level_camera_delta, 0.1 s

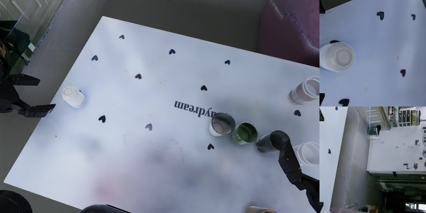R 364 497 95, -3 27 96, 100 2 2, 108. L -380 644 267, 47 80 37, 61 1 -79, 108. Camera 776, 0 95 33, 100 0 0

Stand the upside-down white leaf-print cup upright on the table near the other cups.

L498508497498501501500
